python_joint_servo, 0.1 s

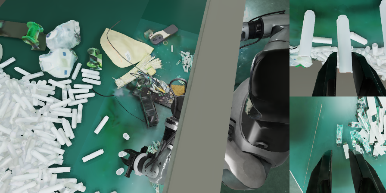R joints 22 -74 -12 -31 -12 23 71, 132 -297 45, 0 0 -100, 99 -12 0, 19. L joints -107 -22 132 -37 -69 14 78, 291 211 86, 70 0 -71, -1 100 0, 18. Camera 224 182 705, 12 -30 -95, -93 -37 0
right.servo_j([0.391, -1.299, -0.209, -0.537, -0.206, 0.407, 1.243])
right.gripper.move(0.019)
left.servo_j([-1.873, -0.376, 2.310, -0.653, -1.196, 0.240, 1.355])
left.gripper.move(0.018)

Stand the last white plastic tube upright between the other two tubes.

right.servo_j([0.313, -1.277, -0.084, -0.516, -0.234, 0.455, 1.202])
left.servo_j([-1.818, -0.426, 2.329, -0.630, -1.267, 0.277, 1.290])
left.gripper.move(0.012)
